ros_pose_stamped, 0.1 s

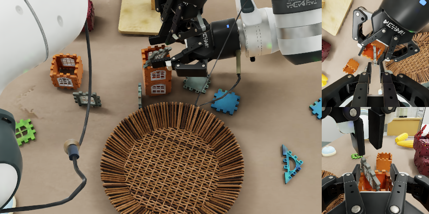R 555 35 119, -13 98 -18, 99 13 0, 54. L 549 10 181, -7 27 -96, -79 -60 -11, 18. Camera -7 2 867, 50 2 -86, 4 -100 0
right_pose: {position: {x: 0.5551, y: 0.0351, z: 0.1189}, orientation: {x: -0.507, y: -0.575, z: -0.423, w: 0.483}}
right_gripper: {position: 0.0537}
left_pose: {position: {x: 0.5492, y: 0.0102, z: 0.1807}, orientation: {x: -0.889, y: 0.436, z: 0.093, w: 0.108}}
left_gripper: {position: 0.0183}

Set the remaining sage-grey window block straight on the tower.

right_pose: {position: {x: 0.5550, y: 0.0352, z: 0.1191}, orientation: {x: -0.507, y: -0.575, z: -0.423, w: 0.483}}
right_gripper: {position: 0.0542}
left_pose: {position: {x: 0.5567, y: 0.0092, z: 0.1563}, orientation: {x: -0.889, y: 0.439, z: 0.087, w: 0.098}}
left_gripper: {position: 0.0189}
